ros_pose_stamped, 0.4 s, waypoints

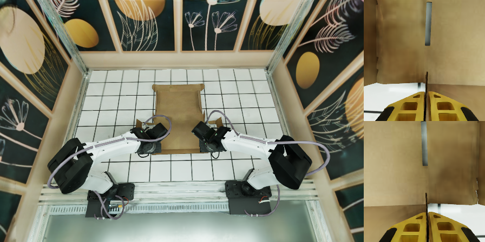R 199 -139 51, 32 -1 -95, -1 -100 0, 1. L 196 133 54, 31 2 -95, 5 -100 0, 1. Camera -165 5 951, 49 -2 -87, -2 -100 1
right_pose: {position: {x: 0.1986, y: -0.1390, z: 0.0508}, orientation: {x: 0.987, y: -0.007, z: 0.161, w: 0.003}}
right_gripper: {position: 0.0012}
left_pose: {position: {x: 0.1957, y: 0.1327, z: 0.0543}, orientation: {x: -0.987, y: -0.023, z: -0.158, w: 0.005}}
left_gripper: {position: 0.0011}

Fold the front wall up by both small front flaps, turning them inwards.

right_pose: {position: {x: 0.2036, y: -0.1407, z: 0.0481}, orientation: {x: 0.999, y: 0.002, z: -0.043, w: -0.004}}
right_gripper: {position: 0.0000}
left_pose: {position: {x: 0.2026, y: 0.1300, z: 0.0500}, orientation: {x: -0.999, y: -0.002, z: 0.040, w: -0.002}}
left_gripper: {position: 0.0000}
